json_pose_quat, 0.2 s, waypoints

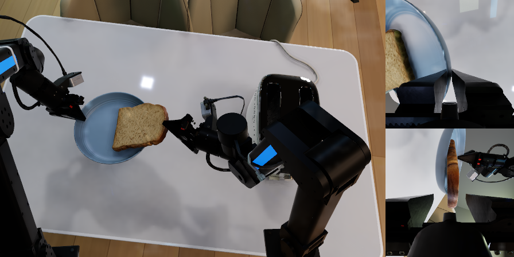R 299 -10 230, 50 79 -35, 3 39 92, 58. L 371 234 171, -21 -48 -85, 31 79 -52, 7. Camera -4 0 940, 39 -8 -92, -8 -99 5
{"right": {"position": [0.299, -0.010, 0.230], "rotation": [0.206, 0.156, 0.806, 0.532], "gripper": 0.058}, "left": {"position": [0.371, 0.234, 0.171], "rotation": [0.059, -0.180, -0.945, 0.267], "gripper": 0.007}}

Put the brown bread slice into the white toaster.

{"right": {"position": [0.313, 0.011, 0.221], "rotation": [0.213, 0.171, 0.811, 0.517], "gripper": 0.052}, "left": {"position": [0.372, 0.234, 0.171], "rotation": [0.057, -0.180, -0.945, 0.267], "gripper": 0.000}}
